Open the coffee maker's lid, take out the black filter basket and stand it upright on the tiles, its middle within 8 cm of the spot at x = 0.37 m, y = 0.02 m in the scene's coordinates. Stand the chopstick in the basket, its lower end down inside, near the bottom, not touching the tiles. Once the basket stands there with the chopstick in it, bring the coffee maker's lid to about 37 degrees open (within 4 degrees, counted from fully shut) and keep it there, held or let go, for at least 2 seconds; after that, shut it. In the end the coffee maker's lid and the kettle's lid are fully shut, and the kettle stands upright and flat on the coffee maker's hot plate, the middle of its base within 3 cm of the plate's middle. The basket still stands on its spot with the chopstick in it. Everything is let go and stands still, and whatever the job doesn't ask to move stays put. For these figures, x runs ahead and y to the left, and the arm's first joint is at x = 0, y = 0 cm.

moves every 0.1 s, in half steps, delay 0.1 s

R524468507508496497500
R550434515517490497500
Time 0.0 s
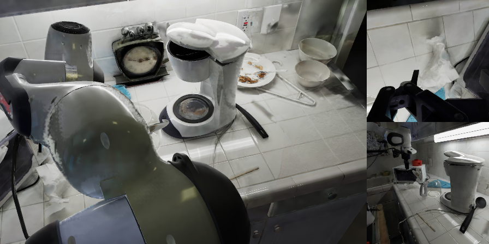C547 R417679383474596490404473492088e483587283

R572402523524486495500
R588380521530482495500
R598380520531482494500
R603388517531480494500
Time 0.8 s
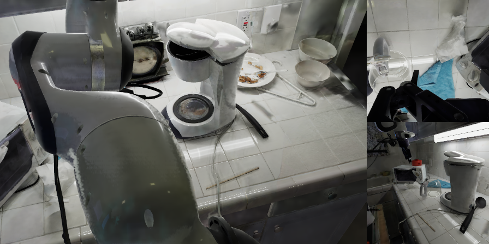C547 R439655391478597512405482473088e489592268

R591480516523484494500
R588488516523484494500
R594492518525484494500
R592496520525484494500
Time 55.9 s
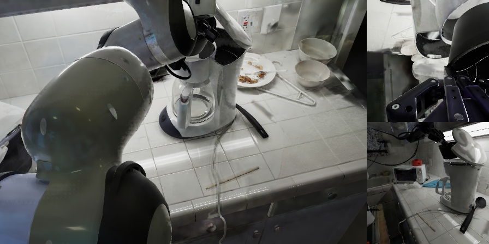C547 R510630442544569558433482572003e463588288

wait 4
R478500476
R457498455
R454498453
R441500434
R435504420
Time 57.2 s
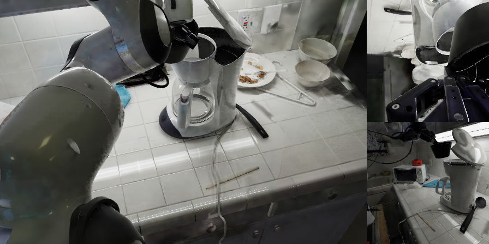C547 R497628432544569557432484571002e457591277

R449526426503508500497
R449538423503510500497
R459540433501508501497
R461550431503510500497
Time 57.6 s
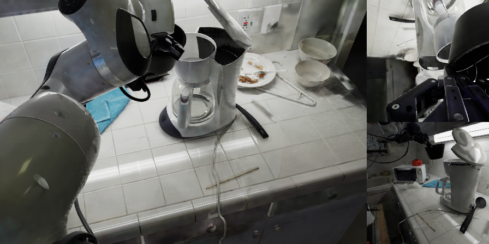C547 R489631424545569556433485572002e454594269

R464560428501512499497
R466564431501514499497
R465570430501514499497
R466574428501516499497
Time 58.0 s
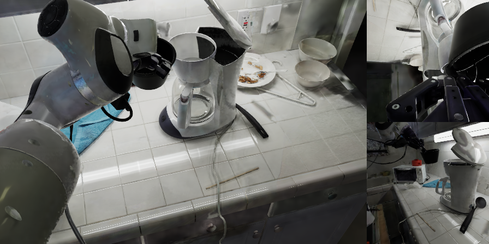C547 R483638417548570553435487575002e450598263

R469574431501516499497
R469576428501516499497
R471576430501516499497
R472574431501514499497
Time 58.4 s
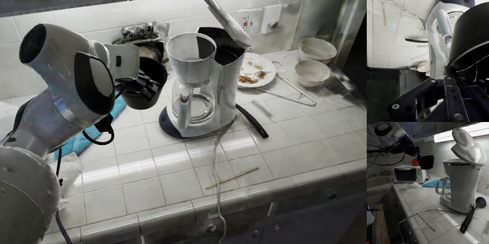C547 R477648409552570549439490579002e447602257

R472574431501514499497
R472574431503516497497
R474572432503516497497
R474574432501516496497
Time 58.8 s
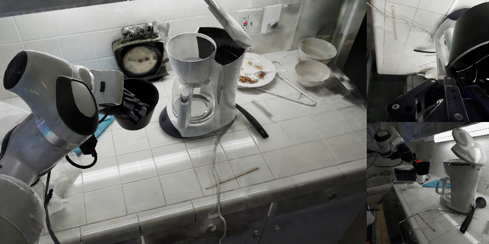C547 R471659401555571544443493582002e446606252

R475574434501516496497
R478572437503516497497
R478572437503516497497
R478572437503516497497
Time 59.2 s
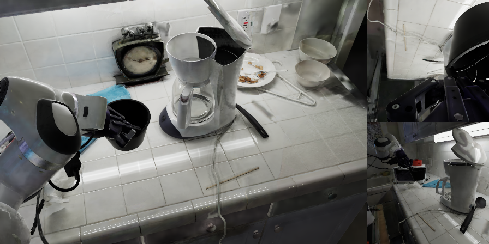C547 R464670392559571539448496585002e445609249

R479570438503516497497
R478570440503516497497
R478572440504516496497
R479570441504514496497
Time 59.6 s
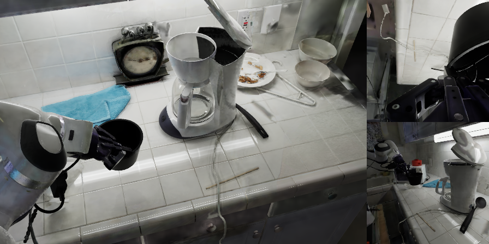C547 R459680384562571534453499588002e445611246

R482574444503514497497
R484578448503514497497
R489570456501514499497
R498570470503510500497
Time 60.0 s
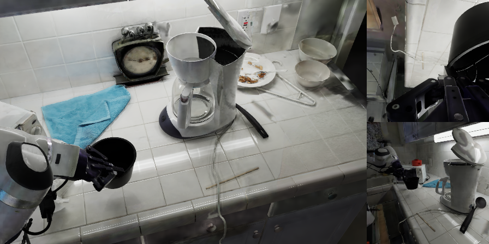C547 R454690376565570531457501590002e445612245

R504566482501508501497
R510562490503508503497
R510550498503506503497
R511546505506506503497
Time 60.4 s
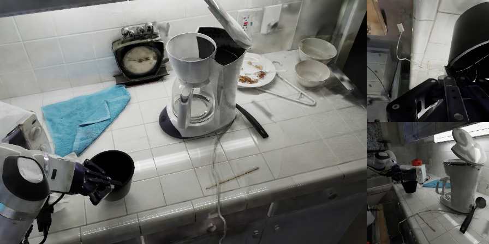C547 R452698372567569528459503591002e444612246

R513542510506504503497
R513540510506504503497
R513538510504504504497
R513532510506504506497
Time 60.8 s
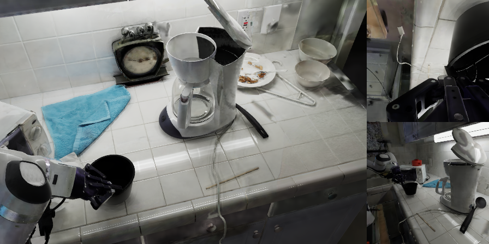C547 R452702372567569528459503591002e443611248

R511532508506504506497
R513532507507504504497
R513532507506504503497
R514526508506504503497
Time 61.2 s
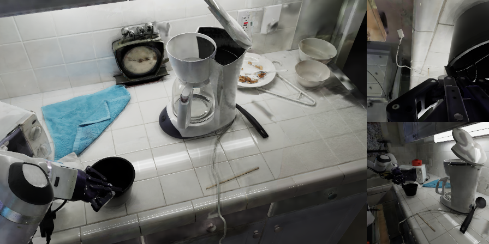C547 R452704372567569528459503591002e442611249

R514522508506504503497
R514518508507504504497
R514516508507504504497
R513514507506504503497
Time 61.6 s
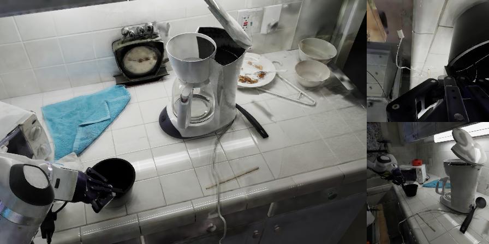C547 R452706372567569528459503591002e441610250

R513514507506504503497
R513512504506504503497
R510508504
R504506501
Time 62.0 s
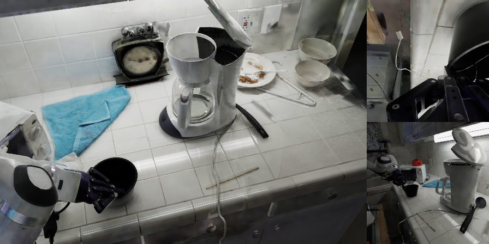C547 R453707373566569528461500592002e441610250

hold
hold
hold
R499502499497498500524
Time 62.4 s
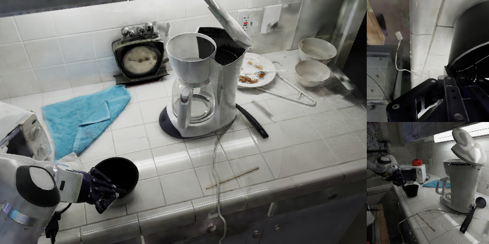C547 R454707373566569528461499592002e441610250

R499500499497498500524
R500500500497498500521
R500498500500498500512
hold
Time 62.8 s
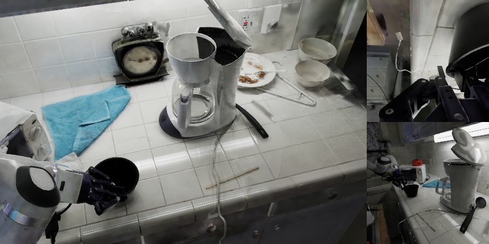C547 R454708373566569528461499592024e441610251

hold
hold
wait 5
R500468500
R500440500
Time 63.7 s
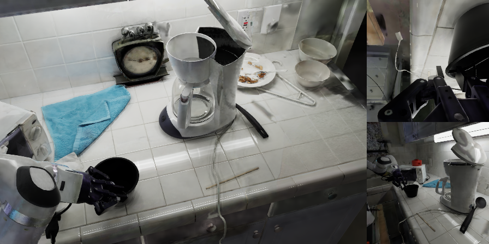C547 R453708373566569529461500592026e441610250

R514418503499500501500
R527408504497502503500
R551418513496502507500
R570432520493502510500
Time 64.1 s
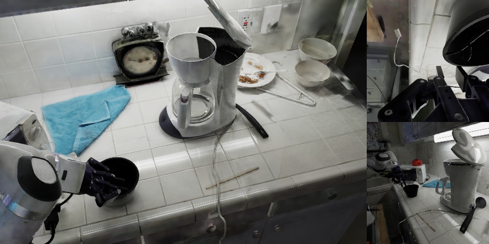C547 R455699375563572529460499591026e444611247

R580448521492502511500
R588460521490502513500
R591464527490500513500
R592466531493500513500
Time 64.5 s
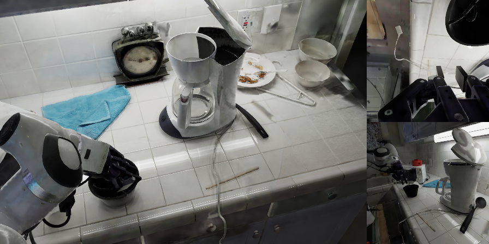C547 R465692378556579525460499592026e447609247

R595466534492500514500
R597466535492500514500
R592470537492500514500
R594474538489500514500
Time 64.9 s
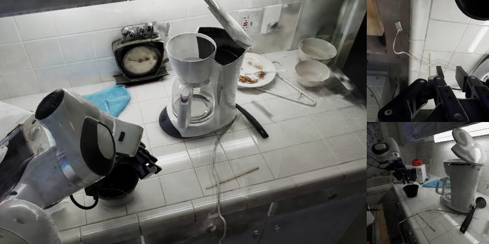C547 R478687382548585522460499591026e449607250

R594478541487500516500
R587478543487500516500
R591482547486502517500
R594488550486502517500
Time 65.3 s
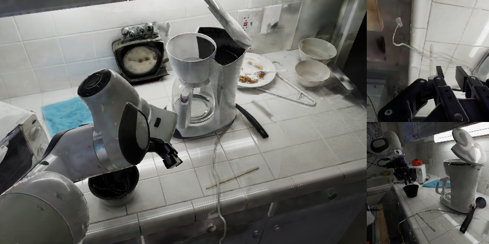C547 R490684385539590519459498591026e450602256

R590492548487502516500
R593502548487500516500
R594510550487500516500
R591512547489500514500
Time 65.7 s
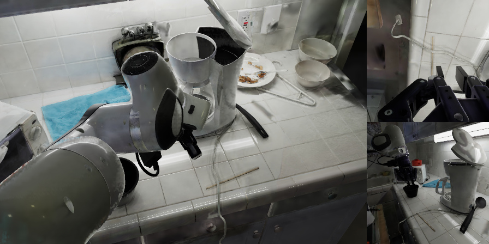C547 R502684390530594516459498591026e455595266

R594520547489502514500
R597526547487502513500
R595530545487500513500
R598534548487500513500
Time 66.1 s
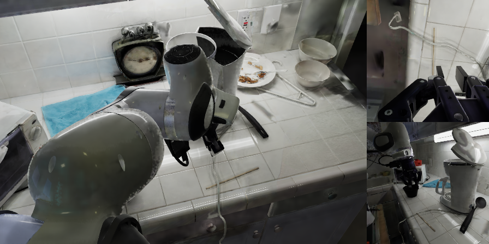C547 R513687395522597512459498591026e462590278

R600536549489500514500
R598534548489500514500
R601536548489502514500
R598536548489502514500
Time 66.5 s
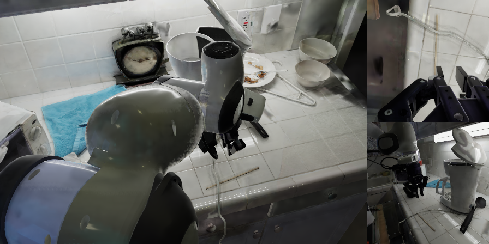C547 R525692399514599508458498591026e471587291

R593534545489502514500
R570526537490502513500
R560522533490502513500
R550516526492502511500
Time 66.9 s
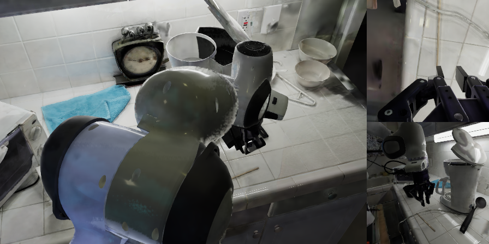C547 R537698404509599505458499591026e480587302

R546510522490502510500
R543508516492502509500
R537506514492502509500
R533504509492502509500
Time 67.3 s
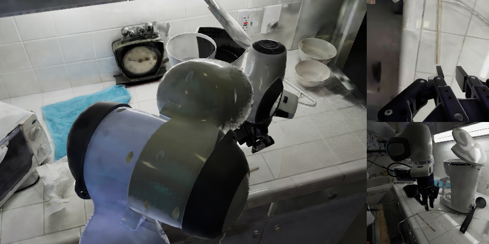C547 R542700407505600504458499591026e485588308

R530504509493502507500
R528504508493502507500
R528504508493502507500
R526502505493502507500
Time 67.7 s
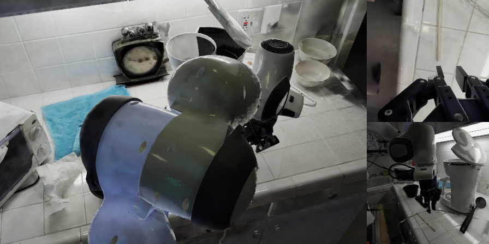C547 R545702408503600502457499590026e488589311

R521500504494502506500
R517498503494504506500
R514496500494504506500
R510494498496504504500
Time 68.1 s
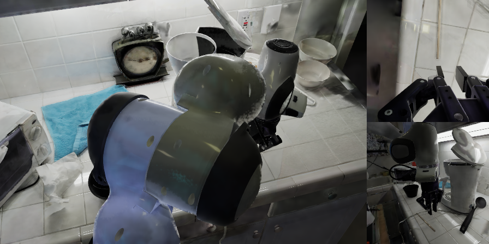C547 R547703409502600502457499590026e489589313

R510494498496502504500
R511494497494502503500
R510496498
R508498500
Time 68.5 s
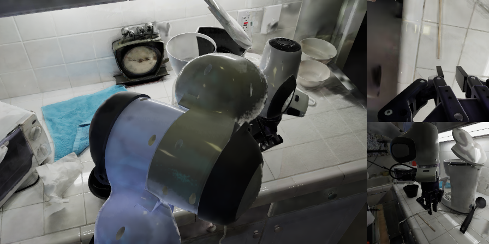C547 R547702409501600501458500591026e490590314

R504502501
hold
hold
hold
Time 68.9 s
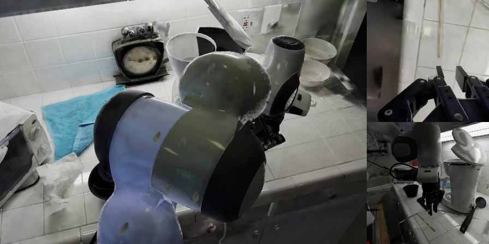C547 R548702409500600500458500591026e491590315

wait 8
R491524492
R480552486
R479558485
R474576486
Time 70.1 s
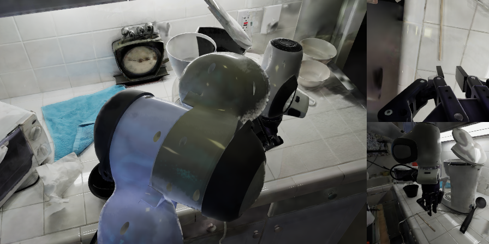C547 R547705408499600499458501591026e491590315

R474584489503504497500
R479574493503504497500
R483572497503504497500
R489564500503504497500
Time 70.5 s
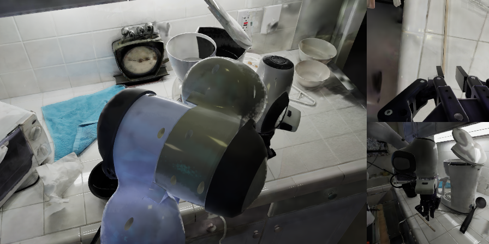C547 R543714406499600498457501590026e492591317

R492560503504504496500
R496554504504504496500
R496548504503504497500
R497540506
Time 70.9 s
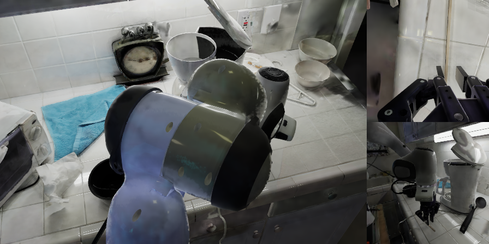C547 R542722405498600499458501591026e494592319

R499534504
R500530506504504496500
R499528504503504494500
R499528504503504494500
